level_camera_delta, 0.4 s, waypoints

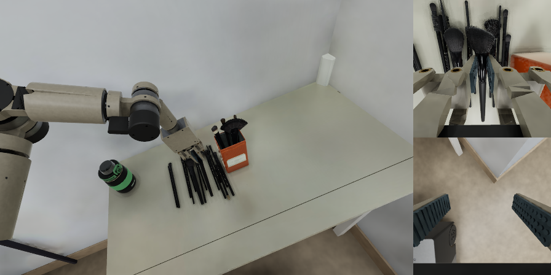R 460 841 -102, 14 95 29, 93 -2 -38, 76. L -159 542 373, 11 99 9, 95 -13 27, 12. Base. Head 25 53. Camera 607, -18 75 63, 97 23 0

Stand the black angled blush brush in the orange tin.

R500500500 L475473501528513535488 E500500
